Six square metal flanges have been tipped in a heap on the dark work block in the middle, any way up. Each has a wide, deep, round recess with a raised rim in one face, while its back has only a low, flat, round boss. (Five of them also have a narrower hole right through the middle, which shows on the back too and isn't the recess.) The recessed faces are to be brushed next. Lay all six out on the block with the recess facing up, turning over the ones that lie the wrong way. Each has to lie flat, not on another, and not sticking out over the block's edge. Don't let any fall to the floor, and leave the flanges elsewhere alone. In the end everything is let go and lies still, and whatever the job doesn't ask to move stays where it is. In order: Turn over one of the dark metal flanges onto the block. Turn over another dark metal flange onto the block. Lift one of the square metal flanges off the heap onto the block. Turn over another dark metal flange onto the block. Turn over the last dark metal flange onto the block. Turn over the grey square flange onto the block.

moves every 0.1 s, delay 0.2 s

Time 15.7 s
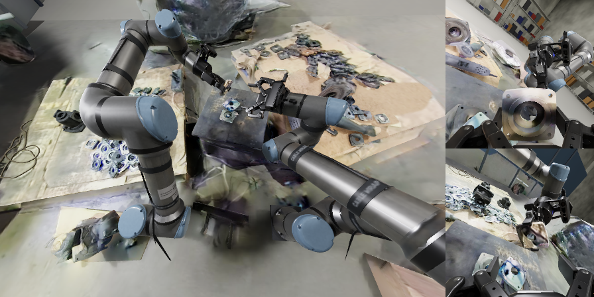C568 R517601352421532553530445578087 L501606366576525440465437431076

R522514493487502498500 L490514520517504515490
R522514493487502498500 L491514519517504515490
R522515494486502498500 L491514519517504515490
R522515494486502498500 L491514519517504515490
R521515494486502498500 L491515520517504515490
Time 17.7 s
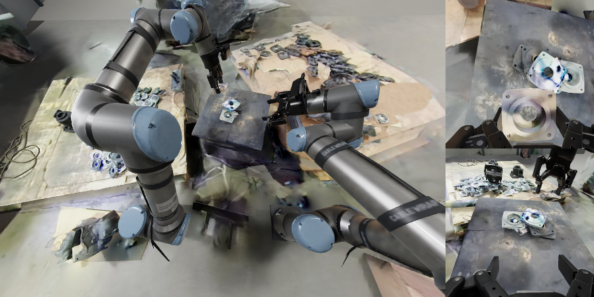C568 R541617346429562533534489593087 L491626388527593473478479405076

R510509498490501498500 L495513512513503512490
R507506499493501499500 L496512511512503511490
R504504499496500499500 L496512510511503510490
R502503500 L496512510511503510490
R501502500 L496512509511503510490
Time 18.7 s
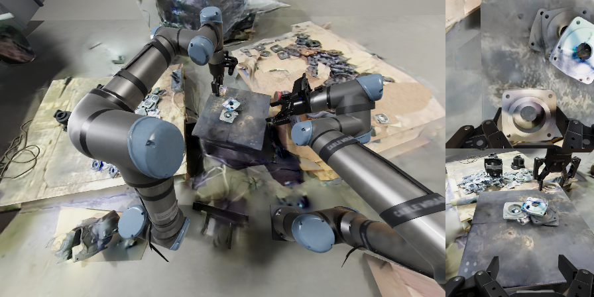C568 R545620345430567526535500594087 L489635394503600496475497403076

L499508504
L499507503
L499506503
L499506503501500501490
L499505503
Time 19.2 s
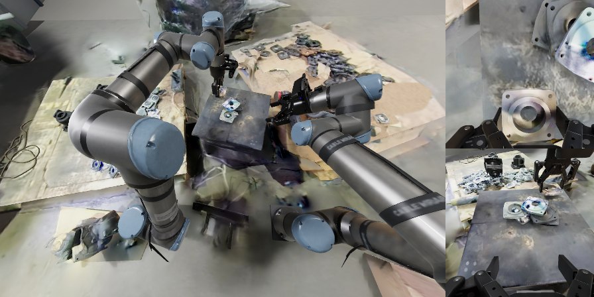C568 R545620345430567526535500594087 L489638395501600499474499403076

L499505502
L499505502
L499505502
L499505501
L499505501
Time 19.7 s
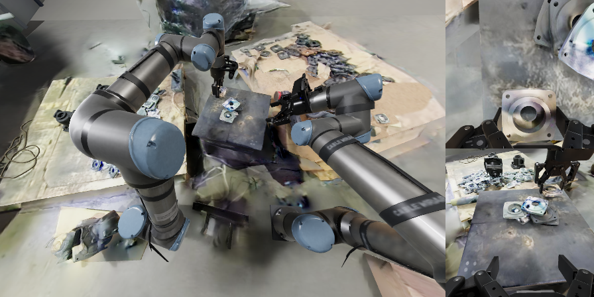C568 R545620345431567526535500594087 L488639396500600500474500403076

L499505501
L499505501
L499505502
L499505502
L499505502
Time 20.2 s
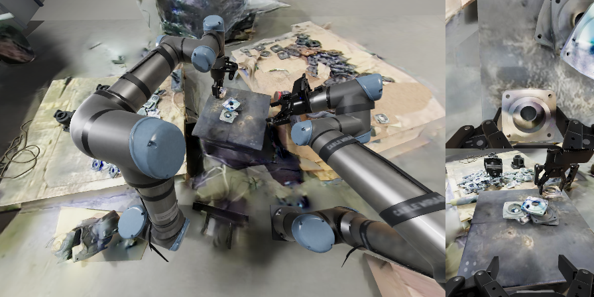C568 R545620345431567526535500594087 L488640396500600500474500403076

L499505501
L499504501
L499503501
L499502501
L499502501
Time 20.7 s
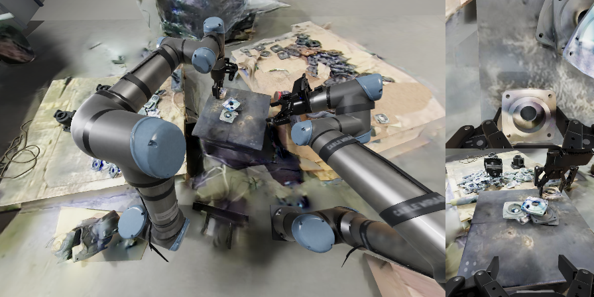C568 R546620345431567526535500594087 L488642396500600500474500403076

L499501501
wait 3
L500500501500500500514
L500500501500500500512
L500492500500500500512
L500483500500500500512
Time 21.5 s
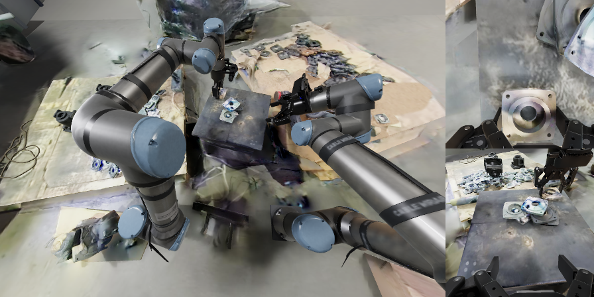C568 R546620345431567526535500594087 L488642396500600500474500403076

L501465498500500500508
L502448496
L508437487
L514432478
L516440475
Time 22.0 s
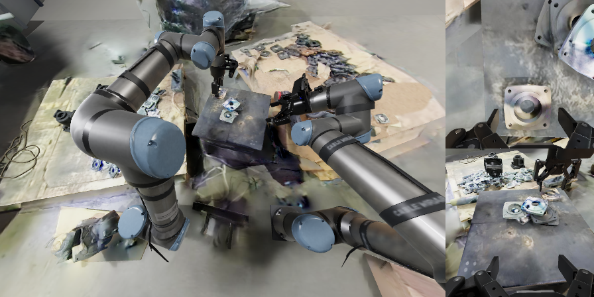C568 R545620345431567526535500594087 L488636396500600499474500403088

L515450475
L511466481
L507478488
L504487493
L502493496
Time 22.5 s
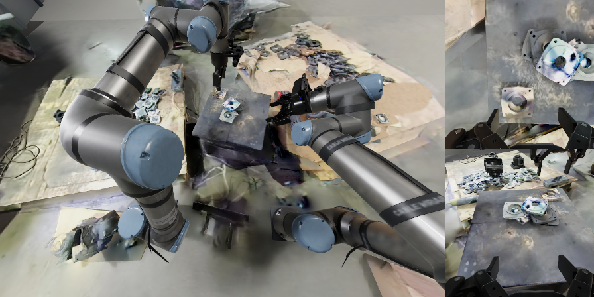C568 R546620345431567526535500594087 L492620390500600500474500403088

L501495498
L501497498
L501497499
L501497499
L501498499
L501498499
L501498499
L501498499
L500498499
L500498499
L500498499
L500498499
L500498499
L500498499
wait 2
